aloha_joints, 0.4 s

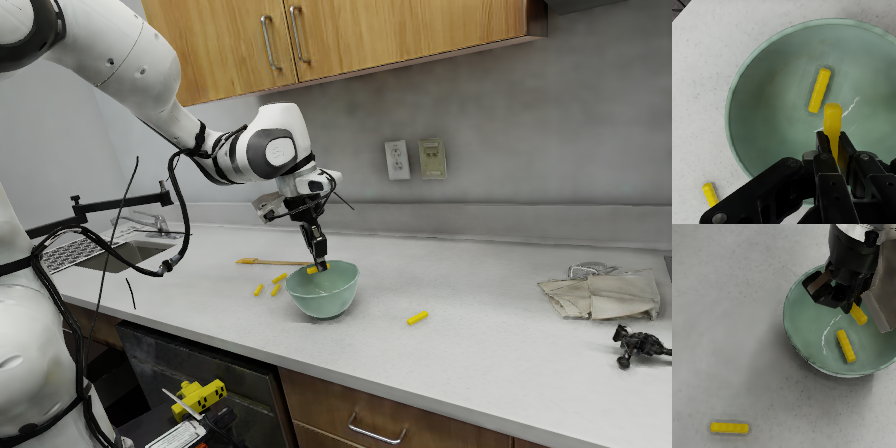R joints -3 0 19 -134 -3 136 36, 494 138 116, 4 -3 -100, 29 96 -2, 10. Camera 118 -556 467, 50 80 -32, 80 -57 -17
[-0.044, -0.008, 0.329, -2.344, -0.060, 2.376, 0.631, 0.12]

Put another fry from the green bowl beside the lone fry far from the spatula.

[-0.073, 0.041, 0.298, -2.275, -0.070, 2.344, 0.595, 0.00]
